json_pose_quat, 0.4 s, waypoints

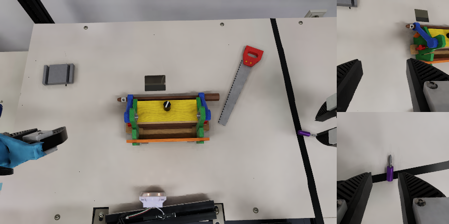R 256 -419 59, 3 2 -100, -98 20 -2, 36. L 231 204 164, 51 -33 -79, -9 -94 33, 60. Camera 105 -31 619, 34 -1 -94, -3 -100 0
{"right": {"position": [0.256, -0.419, 0.059], "rotation": [0.017, -0.634, 0.773, -0.001], "gripper": 0.036}, "left": {"position": [0.231, 0.204, 0.164], "rotation": [0.174, 0.947, 0.003, 0.271], "gripper": 0.060}}

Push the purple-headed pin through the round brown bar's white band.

{"right": {"position": [0.250, -0.429, 0.057], "rotation": [0.000, -0.622, 0.783, 0.001]}, "left": {"position": [0.230, 0.204, 0.163], "rotation": [0.176, 0.947, 0.006, 0.267]}}
